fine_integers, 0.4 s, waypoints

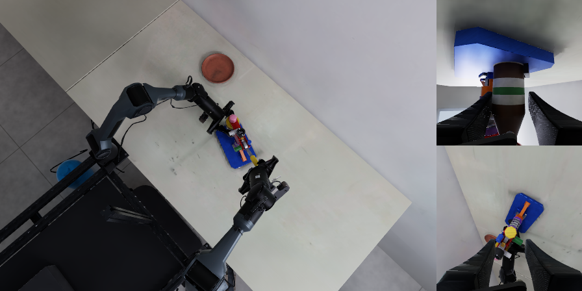R 354 -180 249, 42 37 -83, -90 3 -44, 42. L 439 21 61, 16 -83 -53, 98 19 0, 50. Camera 105 -255 1337, 18 20 -96, 73 -68 0
35357,-18002,24857,-18543,17468,-672,4155,43864,2086,6111,14236,17286,-7917,4963

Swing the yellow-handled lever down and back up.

37134,-16528,21234,-18202,17436,-260,4063,43872,2084,6121,14236,17283,-7916,4976
